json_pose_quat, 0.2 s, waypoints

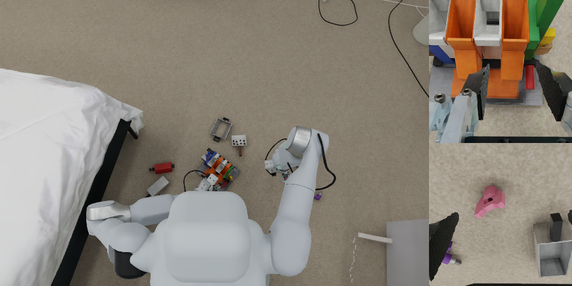R 383 -412 74, 0 -30 -95, 100 4 -2, 100. L 332 -26 135, 53 -41 -74, -61 -79 0, 47. Camera 43 -14 1495, 34 0 -94, 1 -100 0
{"right": {"position": [0.383, -0.412, 0.074], "rotation": [0.105, 0.683, 0.714, -0.111], "gripper": 0.100}, "left": {"position": [0.332, -0.026, 0.135], "rotation": [0.118, 0.884, -0.298, 0.341], "gripper": 0.047}}

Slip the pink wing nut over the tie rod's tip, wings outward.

{"right": {"position": [0.372, -0.413, 0.080], "rotation": [0.104, 0.627, 0.767, -0.093], "gripper": 0.101}}
